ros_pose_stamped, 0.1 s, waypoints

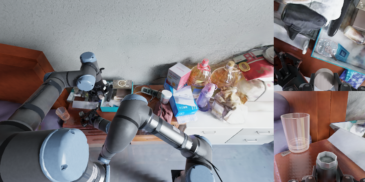R 426 373 397, 48 83 -29, 86 -50 0, 33. L 473 210 568, 1 0 -100, 31 -95 0, 35. Camera -98 -43 1299, 64 2 -77, 1 -100 -2
right_pose: {position: {x: 0.4262, y: 0.3733, z: 0.3966}, orientation: {x: -0.697, y: -0.401, z: -0.516, w: 0.295}}
right_gripper: {position: 0.0328}
left_pose: {position: {x: 0.4732, y: 0.2099, z: 0.5678}, orientation: {x: -0.988, y: -0.157, z: -0.003, w: 0.000}}
left_gripper: {position: 0.0349}

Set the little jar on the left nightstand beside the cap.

right_pose: {position: {x: 0.4272, y: 0.3747, z: 0.3877}, orientation: {x: -0.698, y: -0.402, z: -0.515, w: 0.294}}
right_gripper: {position: 0.0001}
left_pose: {position: {x: 0.4739, y: 0.2099, z: 0.5675}, orientation: {x: -0.987, y: -0.163, z: -0.002, w: 0.001}}
left_gripper: {position: 0.0000}
